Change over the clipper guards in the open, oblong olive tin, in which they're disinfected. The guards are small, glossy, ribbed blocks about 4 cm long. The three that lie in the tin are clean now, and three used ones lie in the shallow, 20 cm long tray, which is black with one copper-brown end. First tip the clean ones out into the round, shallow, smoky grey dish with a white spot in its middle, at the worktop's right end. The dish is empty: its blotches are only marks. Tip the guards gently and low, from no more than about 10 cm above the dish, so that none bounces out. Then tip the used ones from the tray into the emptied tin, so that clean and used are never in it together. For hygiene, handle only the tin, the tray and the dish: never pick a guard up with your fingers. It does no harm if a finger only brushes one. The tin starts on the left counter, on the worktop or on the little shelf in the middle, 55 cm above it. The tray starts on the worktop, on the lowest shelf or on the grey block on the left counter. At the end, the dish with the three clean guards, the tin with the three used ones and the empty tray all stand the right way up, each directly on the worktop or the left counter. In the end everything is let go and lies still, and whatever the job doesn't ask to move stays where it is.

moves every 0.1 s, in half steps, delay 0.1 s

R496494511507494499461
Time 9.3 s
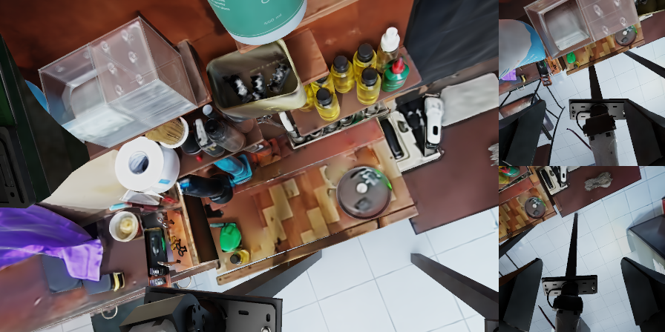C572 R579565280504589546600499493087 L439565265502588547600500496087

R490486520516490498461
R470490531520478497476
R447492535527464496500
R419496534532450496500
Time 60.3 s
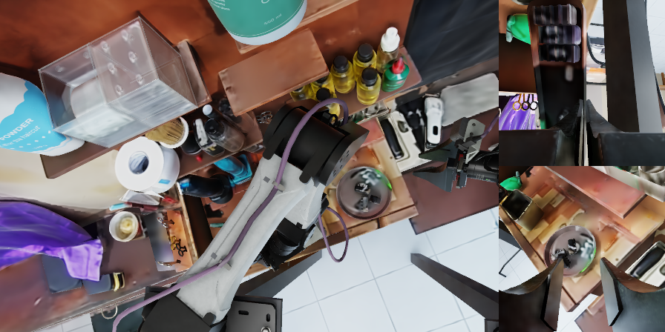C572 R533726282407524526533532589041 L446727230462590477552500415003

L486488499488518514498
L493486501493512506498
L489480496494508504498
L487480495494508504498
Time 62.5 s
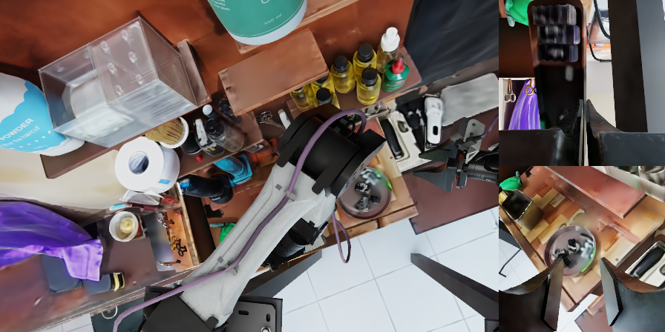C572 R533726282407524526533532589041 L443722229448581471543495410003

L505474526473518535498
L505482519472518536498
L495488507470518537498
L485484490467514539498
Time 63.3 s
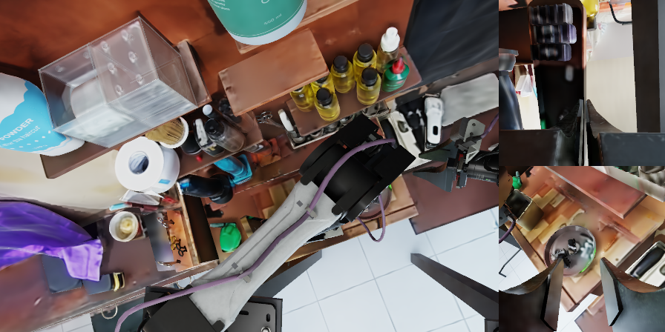C572 R533726282407524526533532589041 L451723241428563472528490405003

L481478488471512534498
L482474486471512534498
L482468486471514534498
L485454490471514534498
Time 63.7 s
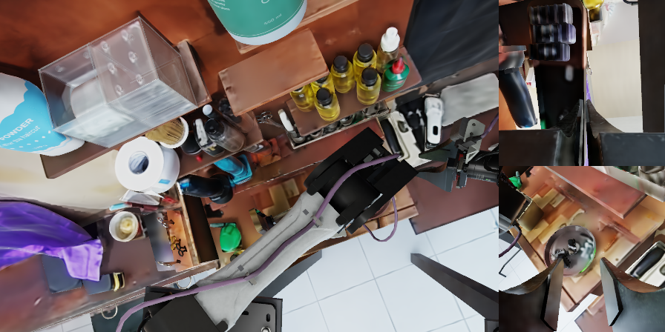C572 R533726282407524526533532589041 L453724243421555473523486404003

L490444492471512534498
L497448497476510527498
L506458502481508520498
L498474495485506516498
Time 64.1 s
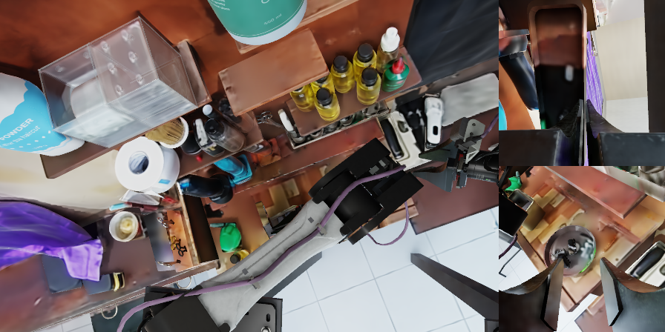C572 R533726282407524526533532589041 L455719245414545475517480404003

L489488489489502511498
L481494484491500512498
L480494481492500510498
L480494481492498510498
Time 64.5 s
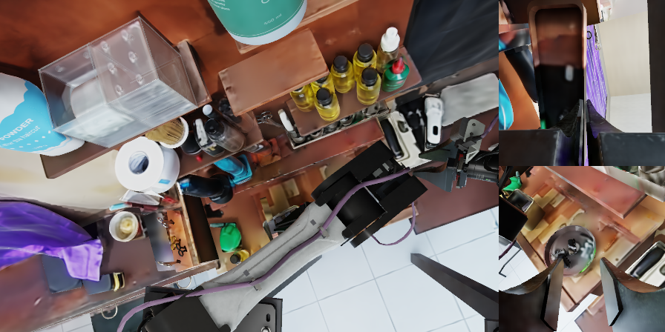C572 R533726282407524526533532589041 L457717247413544477515479403003

L480496481492498510498
L483498484492498510498
L483496484492498510498
L483496484492498510498
L487494488493498506498
L496496494
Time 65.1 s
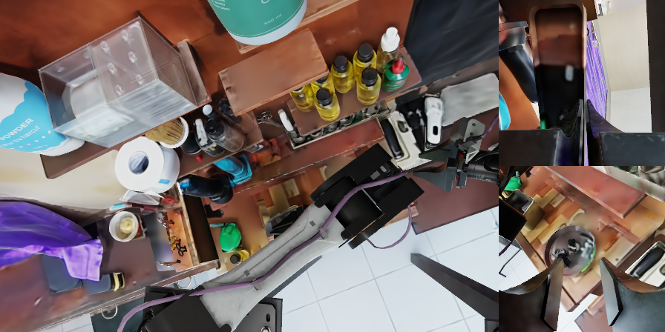C572 R533726282407524526533532589041 L454717245411540476516477404003

hold
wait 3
L513506501509492495498
L523510503517486490498
L531514504530480489498
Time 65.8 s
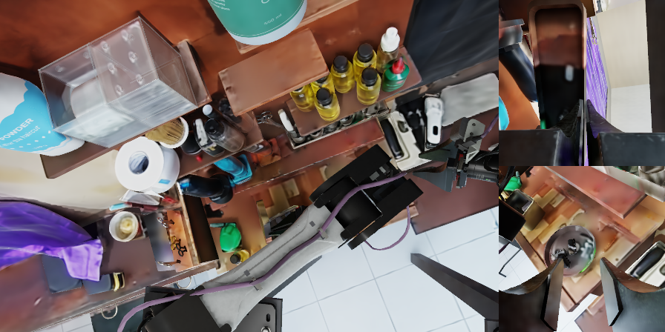C572 R533726282407524526533532589041 L454717244411538475516476404003

L541516506542474487498
L554522515554468483498
L565526522562462480498
L571530528569458478498
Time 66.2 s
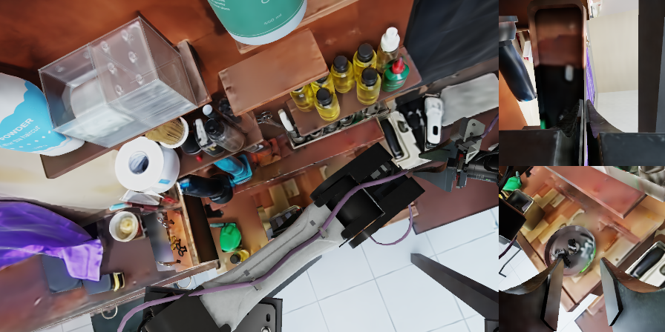C572 R533726282407524526533532589041 L456717243413541473524487404003

L574534530572458477498
L574536530572456477498
L574538530572456477498
L577542533572454475498
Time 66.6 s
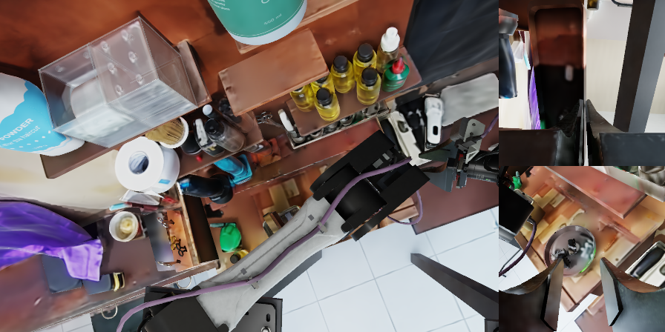C572 R533726282407524526533532589041 L463718245420553472539510409003

L579544538573454473498
L582548543574454471498
L584550549575454470498
L586554554575454468498
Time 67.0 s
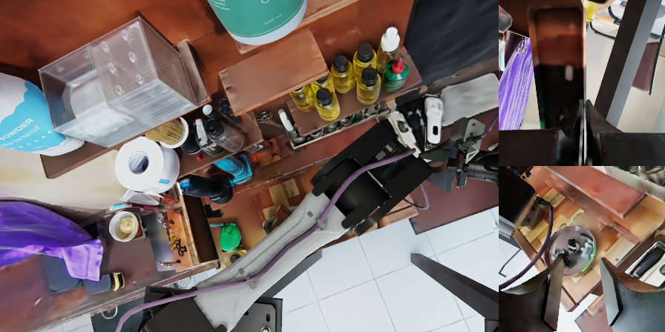C572 R533726282407524526533532589041 L468721246427563474555531422003

L587556558575456468498
L586558565576456466498
L586558569577456464498
L587560574578456462498
